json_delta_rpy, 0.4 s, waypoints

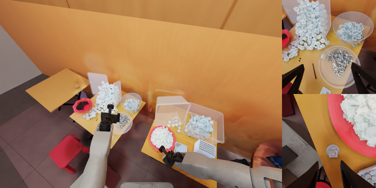R 319 -143 52, 18 18 -97, 70 -71 0, 41. L 591 287 269, 77 7 -63, -1 -99 -13, 89. Base. Camera 158 59 1015, 66 0 -76, 0 -100 0

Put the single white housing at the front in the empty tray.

{"right": {"position": {"x": 11.6, "y": -2.1, "z": -31.4}, "rotation": {"roll": 0.0, "pitch": -0.1, "yaw": -0.1}, "grip": 0.47}, "left": {"position": {"x": 0.1, "y": 0.0, "z": 0.1}}}
